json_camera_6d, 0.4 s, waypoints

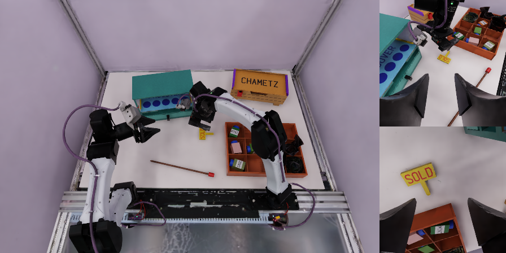R 82 -29 1008, -18 27 95, 28 -91 31, 88. L -135 -5 800, 87 -35 34, 48 76 -45, 43. Camera 954, -2 -49 -87
{"right": {"position": [0.082, -0.029, 1.008], "rotation": [-0.943, -0.323, -0.082, 0.284, -0.906, 0.314], "gripper": 0.088}, "left": {"position": [-0.135, -0.005, 0.800], "rotation": [0.097, -0.552, -0.828, 0.477, 0.756, -0.448], "gripper": 0.043}}

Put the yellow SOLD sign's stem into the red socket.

{"right": {"position": [0.076, 0.008, 1.009], "rotation": [-0.991, -0.131, -0.011, 0.112, -0.886, 0.451], "gripper": 0.088}, "left": {"position": [-0.135, -0.005, 0.800], "rotation": [0.098, -0.551, -0.829, 0.478, 0.756, -0.446], "gripper": 0.044}}
